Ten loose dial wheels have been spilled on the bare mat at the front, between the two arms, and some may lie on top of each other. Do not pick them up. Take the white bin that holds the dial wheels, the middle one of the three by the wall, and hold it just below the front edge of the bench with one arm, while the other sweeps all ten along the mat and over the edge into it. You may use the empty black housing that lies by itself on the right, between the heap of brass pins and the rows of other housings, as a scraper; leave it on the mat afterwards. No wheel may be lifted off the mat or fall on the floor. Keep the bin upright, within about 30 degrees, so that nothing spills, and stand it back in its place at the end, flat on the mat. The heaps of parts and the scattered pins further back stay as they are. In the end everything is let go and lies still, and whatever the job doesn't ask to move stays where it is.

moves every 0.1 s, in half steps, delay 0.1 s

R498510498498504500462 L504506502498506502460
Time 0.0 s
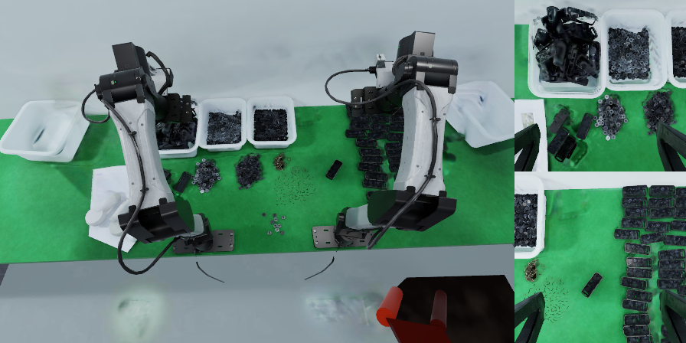C562 R577635367500587548600500501098 L437637362496584553600500507098

R494522494498508500462 L508512505498512504460
R489548485496520502481 L515528509493528510466
R481564477496528502500 L523542514491542515485
R476584464496542502500 L535552522491558521493
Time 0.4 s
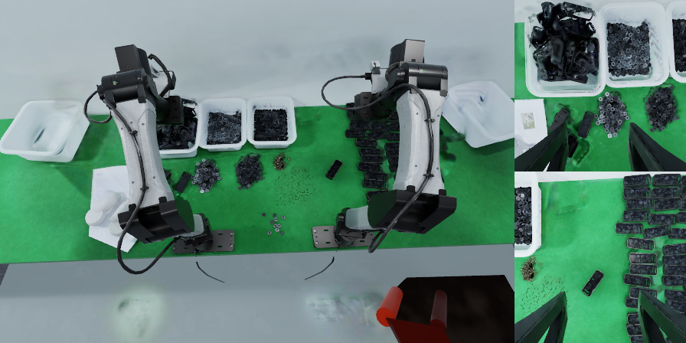C562 R575642366501589545600500498061 L437639362497586551600502501048

R476600460494552502500 L541560525488568525500
R479610459492558501500 L540564527488572527500
R482612461492564501500 L538566527488574529500
R484612463494566502500 L539566525488576529500
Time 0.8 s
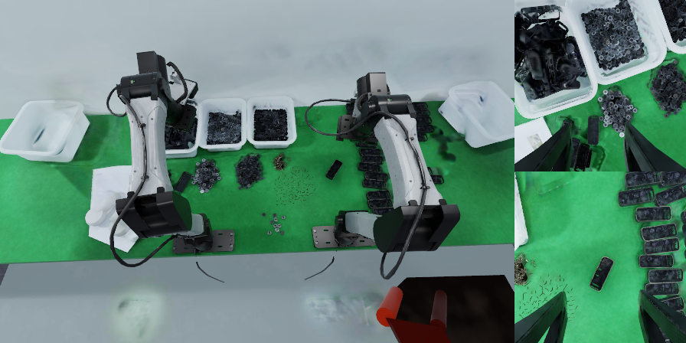C562 R568664359510593536597499476061 L443650367504590544593513465045

R486610463494568502500 L539566523488576531500
R494604476498562500500 L539564525488576531500
R499598486500554500500 L537566524488576529500
R508588499500538500500 L537566524488576529500
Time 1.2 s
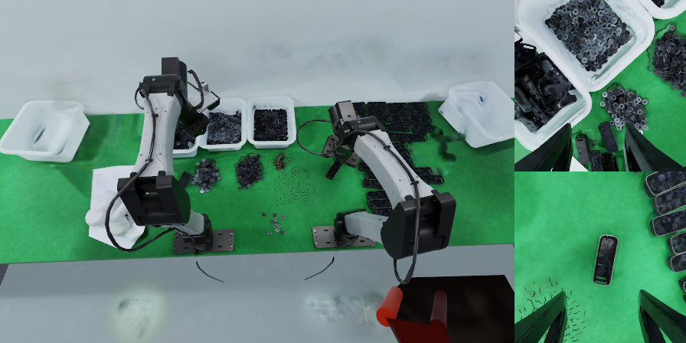C562 R565681354517594528589498454061 L449659371507593536574519435045

R512578505500524498500 L537568522486578529500
R511554509502514498500 L533562520486578529500
R512536505500508496500 L527558520488578529500
R510516503 L525564522490568525500
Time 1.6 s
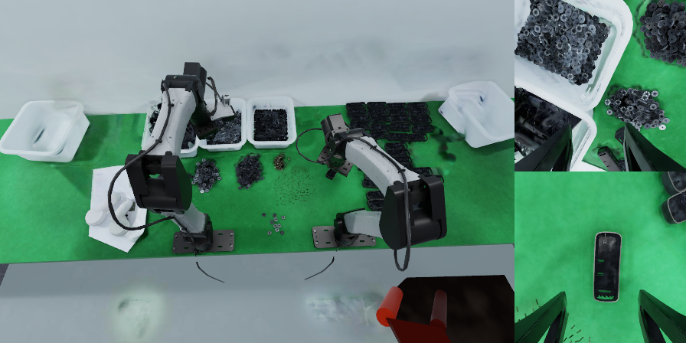C562 R565694354520594526583498444061 L455669375506597525541520411045

R510506503 L525574522490562523500
R510502503 L521584519493542516500
R508500505 L515588517495526510500
R508500503 L507568510496512506500
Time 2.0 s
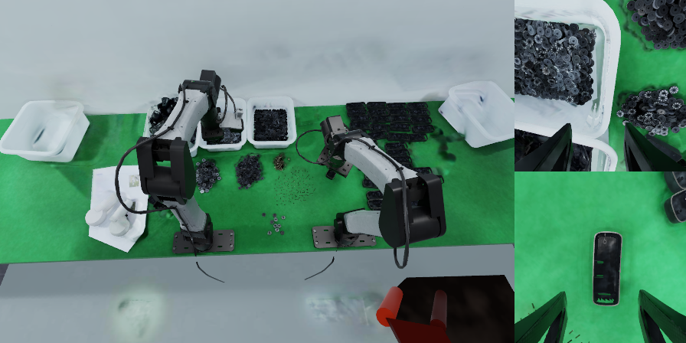C562 R565695354520594526583497444061 L459682381502598521513520403045

R508500503 L506548504496508504500
R508500503 L506526504
R508500503 L506514502
R508500503 L506510502
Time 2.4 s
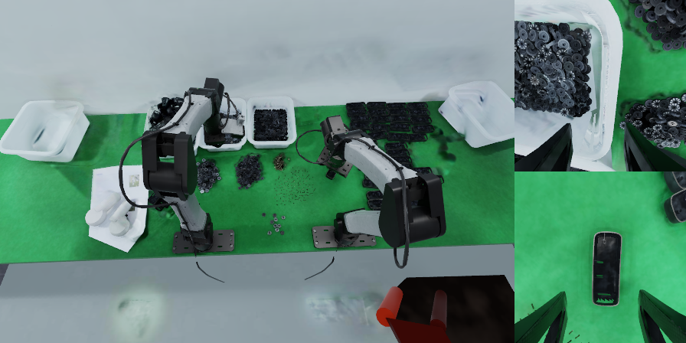C562 R565695354521594526583497444061 L459687381501598519511519402045

R508500503 L506508502
R504500502 L506508502
L506508502
L506508502
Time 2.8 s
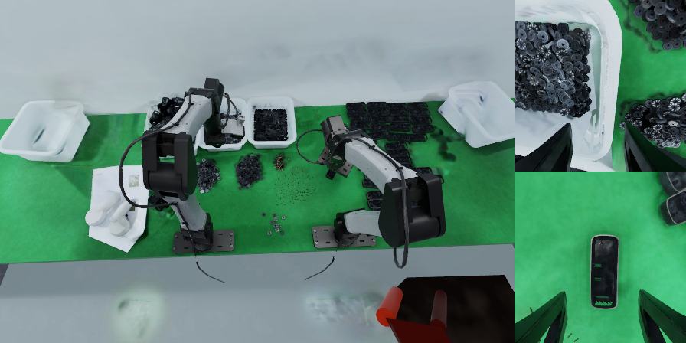C562 R566695355522594526582497443061 L459688381501598519510519402045

L506508502
L506508502
L506508500
L504504500
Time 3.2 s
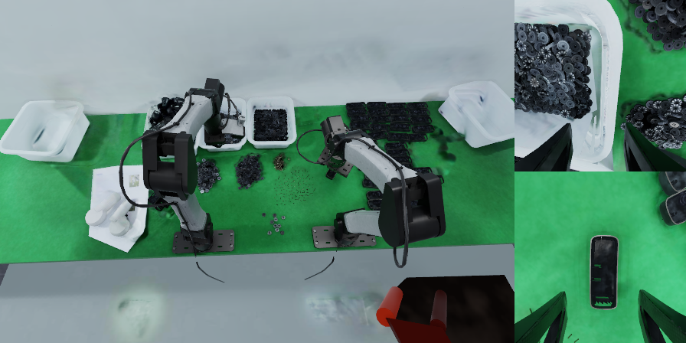C562 R566695355522594526582497443061 L459688381501598519510519402045

hold
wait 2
R502508502 L502514504
R506518504 L502526506
R510532503498502500500 L500542504
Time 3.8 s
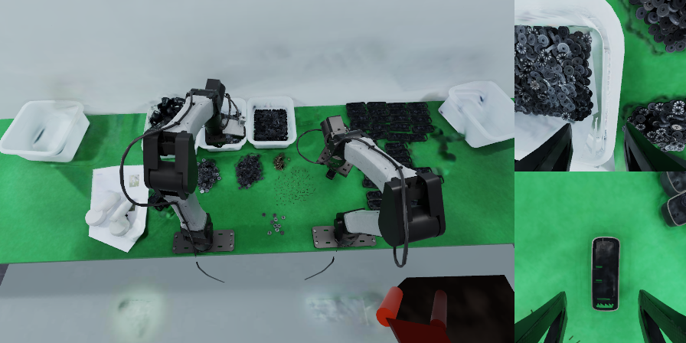C562 R566696355522594527582498442061 L459689382501598520509519402045

R512538501 L500546502
R512534501 L500540502
R510528499 L498532502
R506522500 L498526502
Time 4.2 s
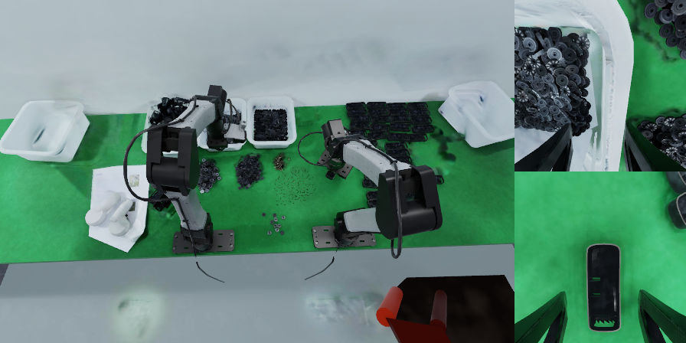C562 R568702356523594527580498440061 L460696383501598519509519402045

R504518500 L498522502
R502516498498498502500 L498520502
R502514498 L498518502
R500510498 L498512500
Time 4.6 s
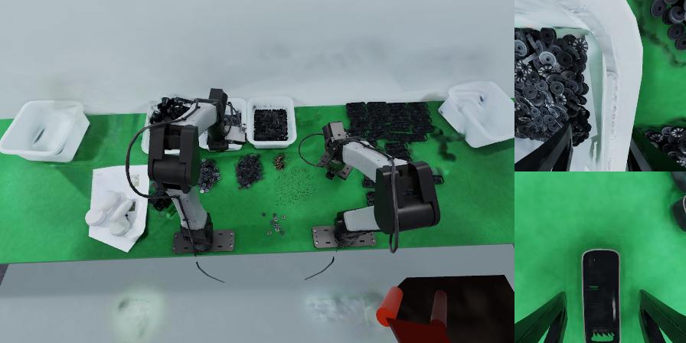C562 R569705357523594526580497440061 L460700383501598519509519402045

R500510500 L498514500
R500512500 L498514502
R500510498 L498512502
R498506496 L496508500
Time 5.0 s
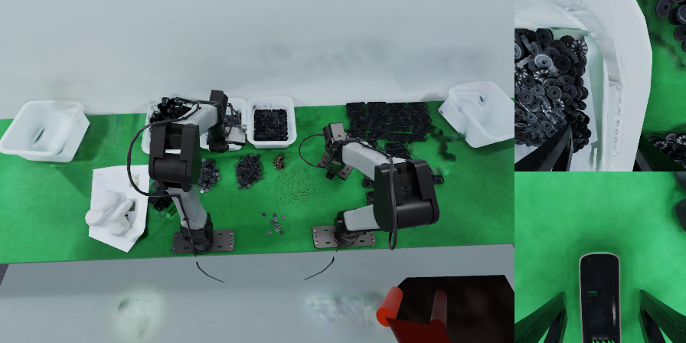C562 R569706357523594526579497439061 L460702384501598519509519402045

R498504498 L496504500
hold
R496502500
R496502500
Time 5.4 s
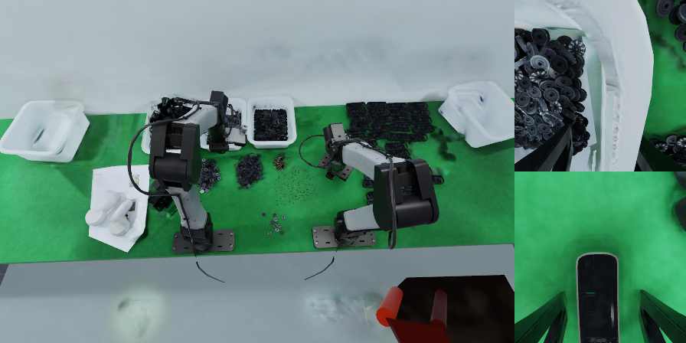C562 R570707357523594526580497439061 L460703384501598519508519402045

R496502500
hold
hold
R496500500
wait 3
R498500500500498502464 L500500500500498498460
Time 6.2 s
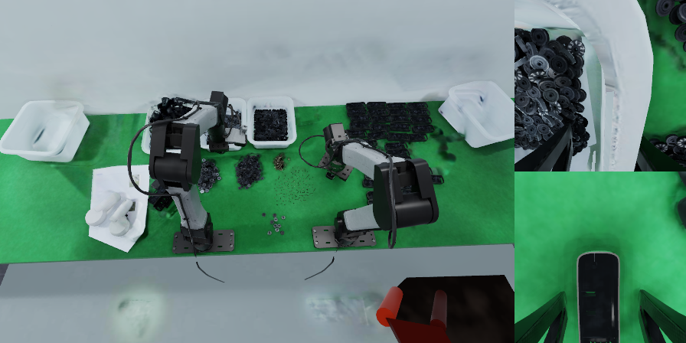C562 R569707357523594526580497440061 L460703384501598519508519402045

R498500500500500500465 L500500500500498498460
R498500500500500500483 L500500500500500498479
hold
hold
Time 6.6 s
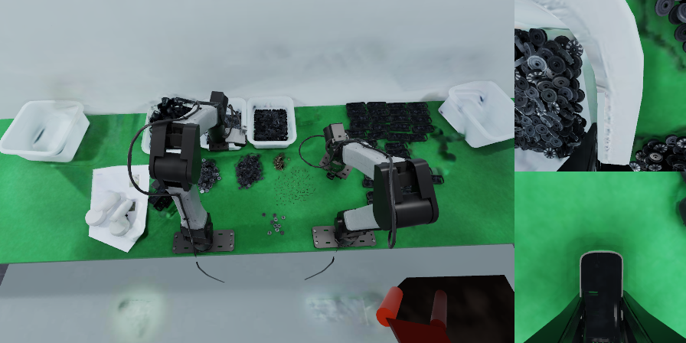C562 R569707357522594526580497441030 L460703384501598519508518402002

hold
R500500500500500500506
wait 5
L502488500
L502476498
L502444496504500500499
L502410498506500498499
L504372494510500499499
L508344505518500499499
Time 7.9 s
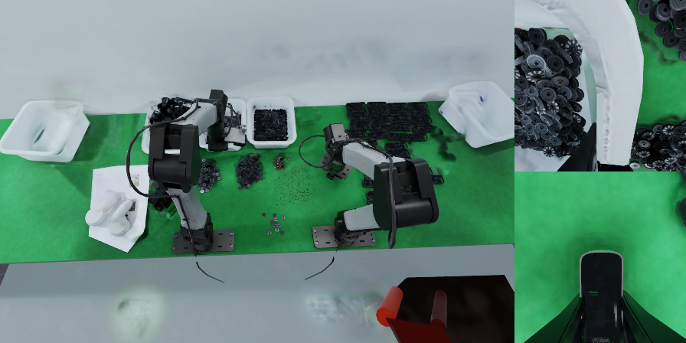C562 R569707357522594526580497441030 L459699380501599513508513401002

L522338503528498498499
L534344496532498496499
L550384463526498498499
L562418440520498499499
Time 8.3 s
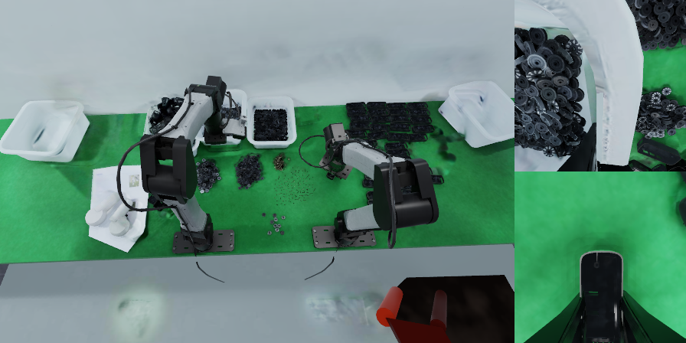C562 R569707357522594526580497441030 L463680375502599516507516402002

L556446435518496501499
L544468433512492501499
L525476452510488503499
L514476469510488503499
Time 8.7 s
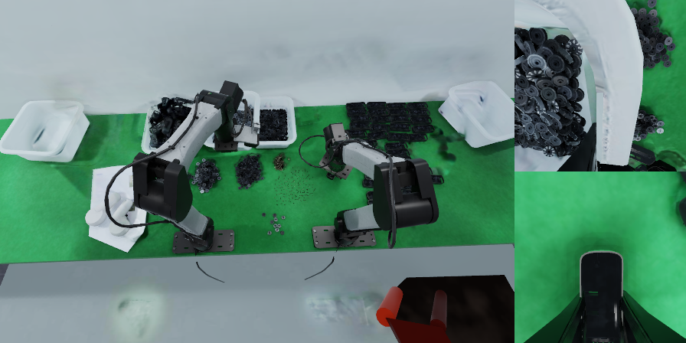C562 R569707357522594526580497441030 L472677365503598519505519402002

L503474486512490503499
L498474494512492503499
L494472498512494503499
L496472500512496503499
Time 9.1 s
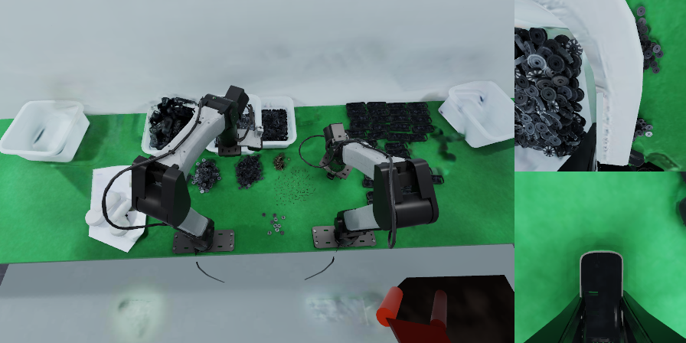C562 R569707357522594526580497441030 L474677362503598519507519402002

L496472500512496503499
L496472500512496503499
L496472500512496503499
L496472500512498503499
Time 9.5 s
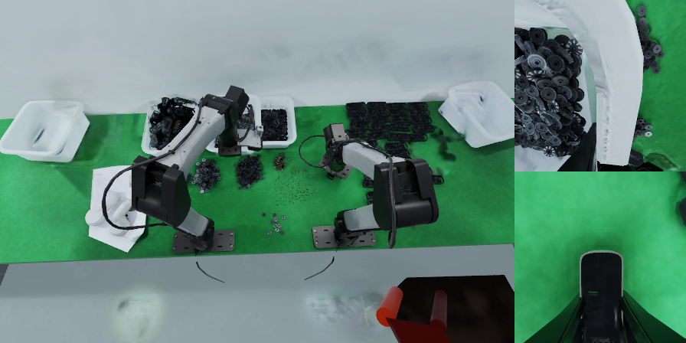C562 R569707357522594526580497441030 L473677362502598519508519402002

L496472500512498503499
L496472500512498503499
L496472500512498503499
L496472500512498503499
L496472500512498503499
L496476500510498501499
L498484502506498500499
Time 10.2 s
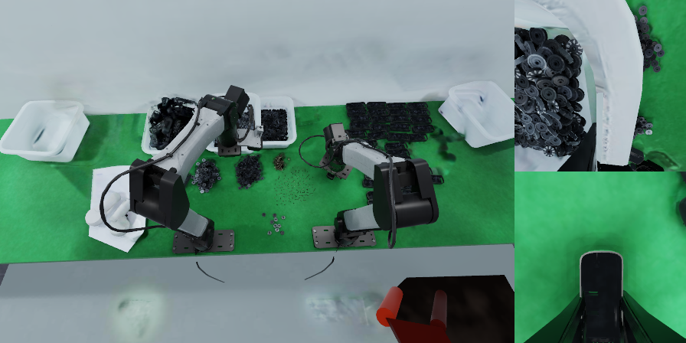C562 R569707357522594526580497441030 L473675362502598522508522403002

L500492502
L500496502
L502494504
L502494504
L502494504
L502494504
L502494504
L502494504
L502494504
L502494504
L508494495
L515494485
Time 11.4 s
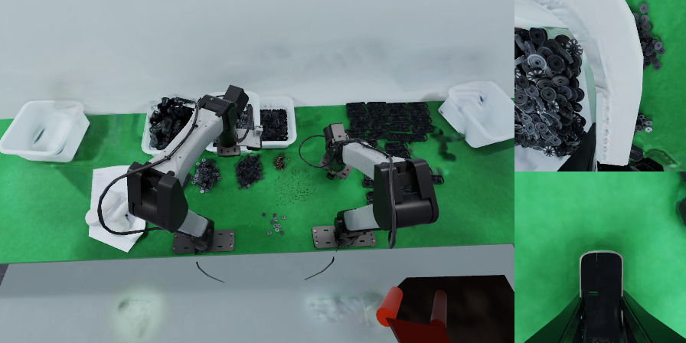C562 R569707357522594526580497441030 L473674362501597523509523403002

L533494458
L546494435
L558498406
L561504392500492500499
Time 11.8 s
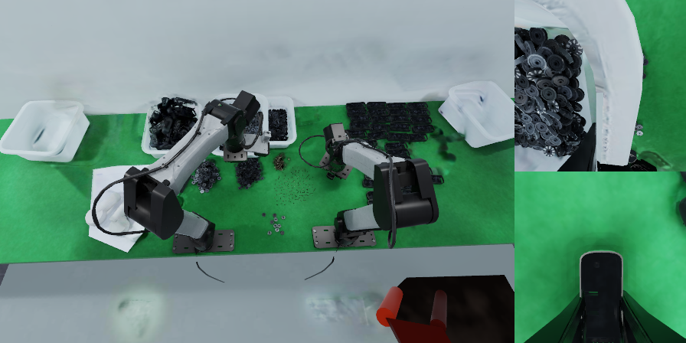C562 R569707357522594526580497441030 L480672354503597524505524403002

L557508385500488502499
L553510387502484502499
R500488500500498500500 L543512387502480502499
R498476500500494500500 L537514386504478502499
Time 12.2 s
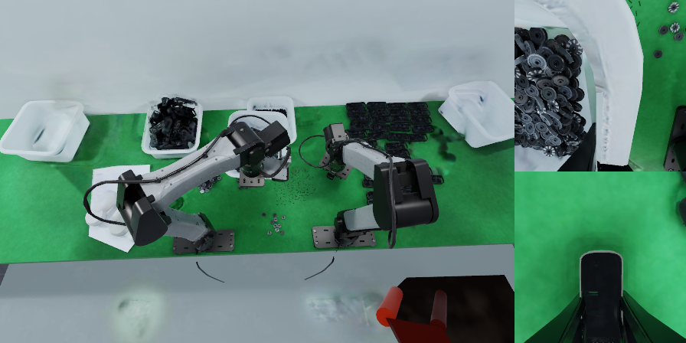C562 R569707357522594526580497441030 L493671334504597524500524403002

R494446500500484500500 L528514384504476502499
R490416503504476502500 L524516383504476502499
R485416519510460505500 L517518385506476502499
R484430527514446507500 L513520385506478504499
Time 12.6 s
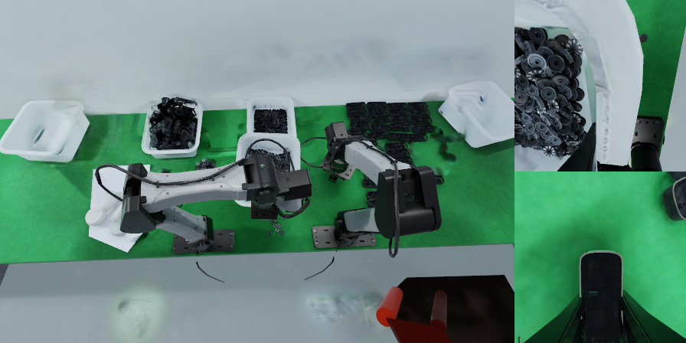C562 R569702353521595522585494447030 L500672311505597523500523403002

R483452515506434504500 L511520384506478502499
R482456507504428504500 L513516385508478501499
R477454509504426504500 L516512381506478498499
R475452510506424506500 L514514379506478500499
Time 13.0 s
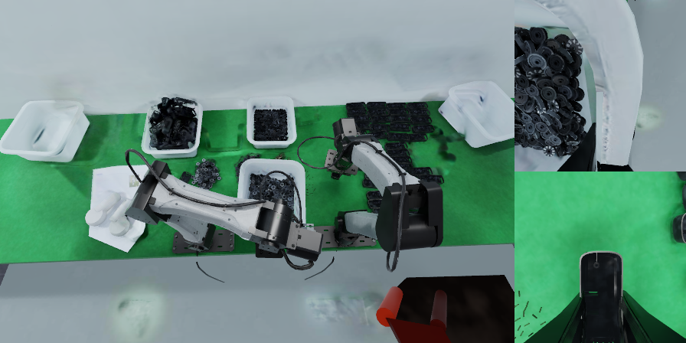C562 R569697353511596526596496473030 L502674289503597524500524403002

R473454510508428507500 L512516377504480500499
R473454508508430507500 L510518374504482502499
R472454506510430507500 L508518374504484502499
R470454504510430507500 L508518372504484502499
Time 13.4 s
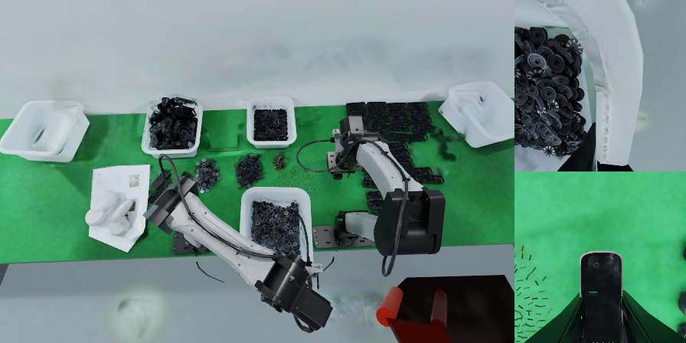C562 R566693352499597524600498510030 L505676264504597525503525403002

R464454500510428507500 L506524374506486502499
R460454499510426507500 L508528374506488504499
R454454495509426509500 L509552386506488504499
R446454491511424511500 L511576398504490504499
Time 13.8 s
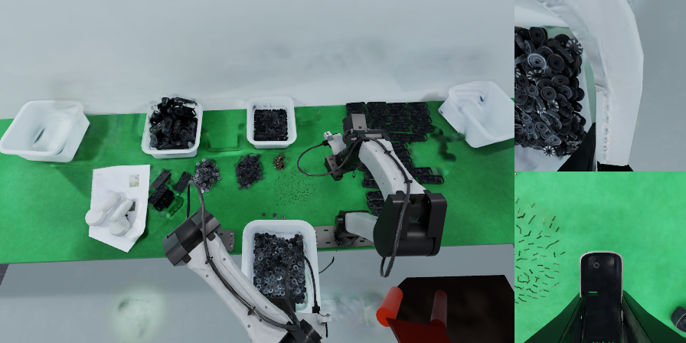C562 R562690349489597520591502542030 L507678241504597525506525403002

R435458482509424511500 L512608431504490504499
R421458475511424513500 L515628453502492506499
R410460468511426515500 L509644487505494508499
R404462464509428515500 L499656514509496511499
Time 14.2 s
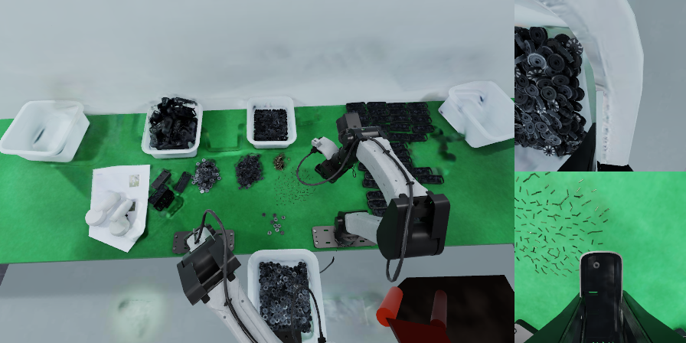C562 R554688345480597513572505569030 L511692228506598520509519402002

R401462458507430514500 L494662526511498513499
R401464456505432514500 L494660530511500513499
R405466456505434516500 L496646536511500513499
R407468454503436516500 L495632542509500513499
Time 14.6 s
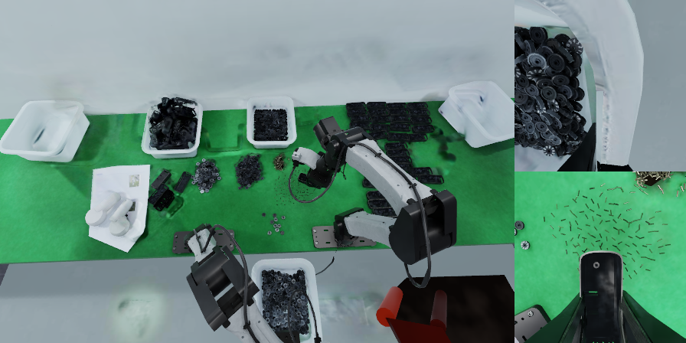C562 R540686338473596504540507591030 L513715226507598518510518402002

R418480459499442514500 L492598564509500513499
R428490465499448514500 L489572581511500513499
R440510472499460512500 L486544595511500513499
R439526478501470512500 L488526597509502509499
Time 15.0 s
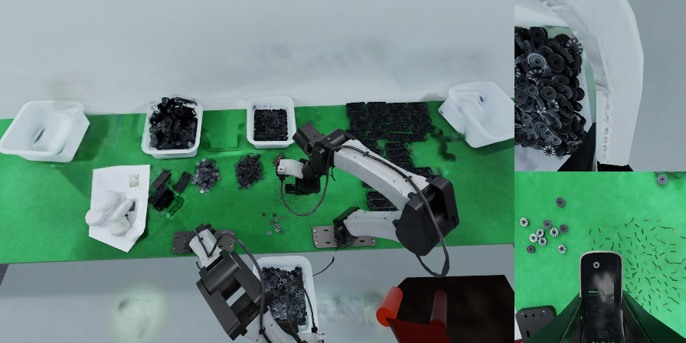C562 R528687331470595494511510599030 L513729232504598519510519402002

R457530479497482508500 L489510579508504507499
R480532475494488504500 L494494560504504502499
R489516483494494504500 L500492536
R491506485494496504500 L498496530
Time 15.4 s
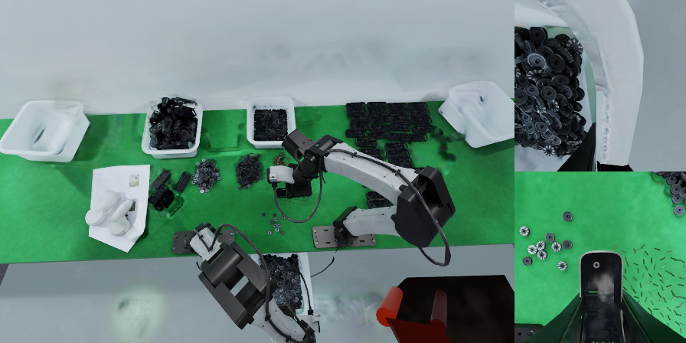C562 R522691330468595493500508600030 L512731241501598521510521403002

R491500487496496504500 L496502526
R491498489496498504500 L494502526506502502499
R491498489496498504500 L496502526
R491498489496498504500 L496502526
R491498489496498506500 L496502526
R491498489496498506500 L496502524
R493498490496498506500 L496502526
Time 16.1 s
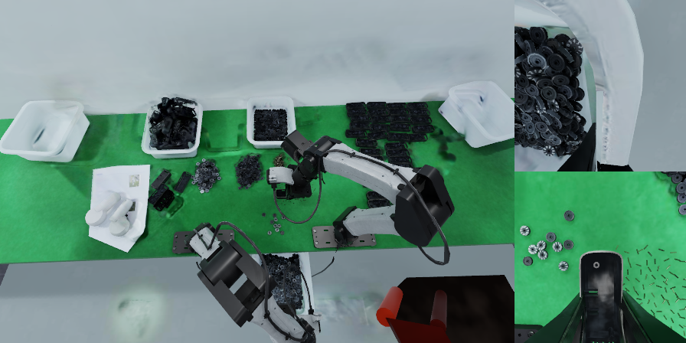C562 R522692330468595492500508600030 L512730242502598521509520403002

R493498490 L499500522
R493498492 L499500520
R493498492 L499500518
R493498492 L499500518
R493498492 L499500518
R493498492 L499500518
R493498492 L499500518
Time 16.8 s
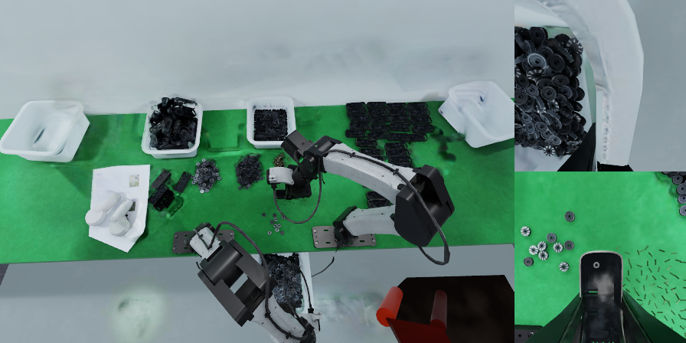C562 R522692330468594492500509600030 L512730242501598521509521403002

R495498492 L499500516
R496498494 L499498510
R498498496 L500498504
hold
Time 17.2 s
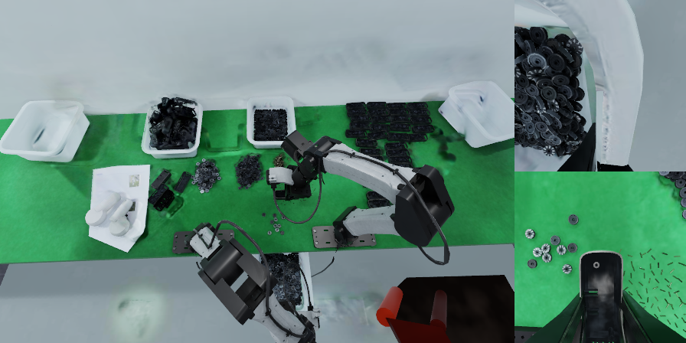C562 R521692329467594490499510599030 L512731244501598522509522403002

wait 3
R498502498504498500500
R496504498508498501500
R494512498518500499500
R494516500528502500500
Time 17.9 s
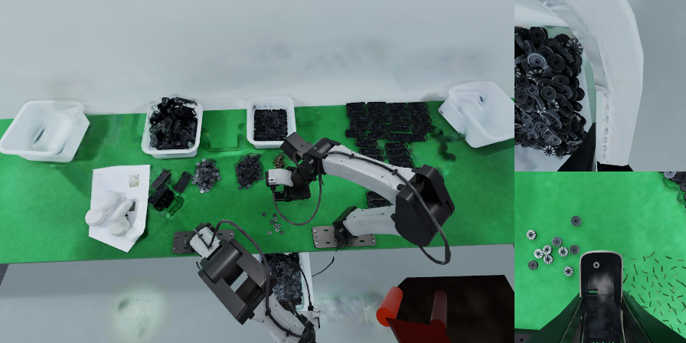C562 R520693328465593492496507600030 L512730244502597522509522403002

R498522502536506498500
R502528506540508497500
R505528508536510494500
R509528513531512492500
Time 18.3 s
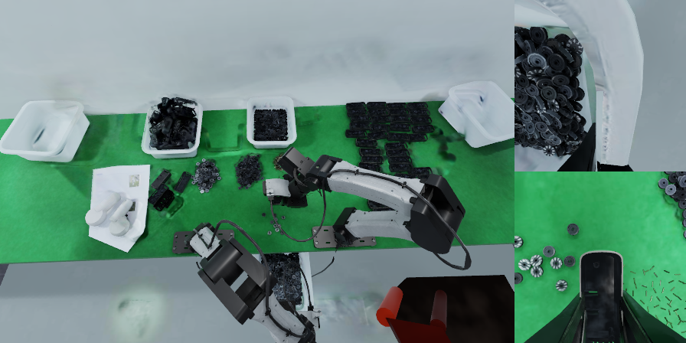C562 R518697326463593506494491599030 L512730244501597522509522403002

R509534513522512493500
R507542512514512495500
R507538510508510497500
R509532509504508494500
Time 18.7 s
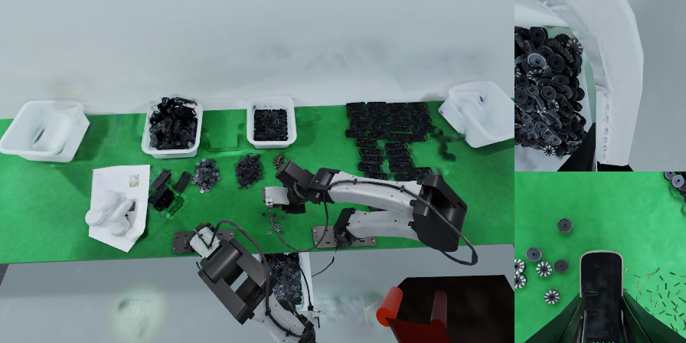C562 R517703326463592516496482598030 L512730244501597523509522403002

R510522503504506494500
R508516497504506496500
R507510490504506496500
R507508484504506498500
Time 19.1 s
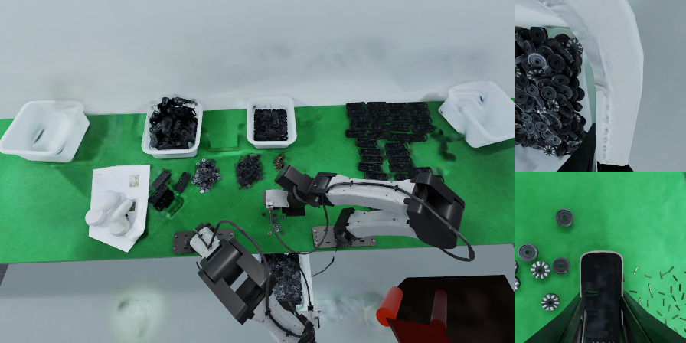C562 R518706325465592518496480598030 L512730244501597523509522403002

R508508466
R511510451
R514512445496506498500
R515510447496510496500
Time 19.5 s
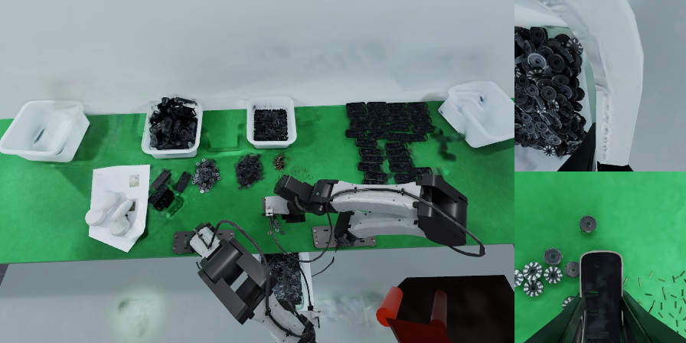C562 R517706320463591519494477597030 L512730244501597523509522403002

R515510447496512496500
R517510447498512496500
R515506447498512496500
R513502447496514496500
